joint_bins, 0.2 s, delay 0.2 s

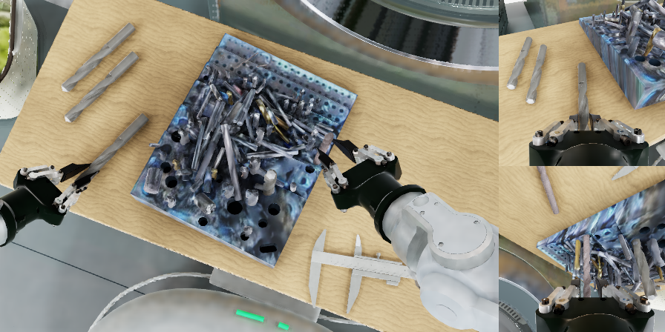R joints 43 47 -102 123 -83 6 -25, 433 6 386, 44 54 -71, -77 63 0, 23. L joints 118 -45 -51 -119 -33 20 15, 308 331 264, 65 -28 -70, -39 -92 0, 16. Camera 202 34 1221, 20 7 -98, 34 -94 0

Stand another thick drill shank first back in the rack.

128 128 128 128 128 128 128 63 135 134 120 124 131 127 134 0
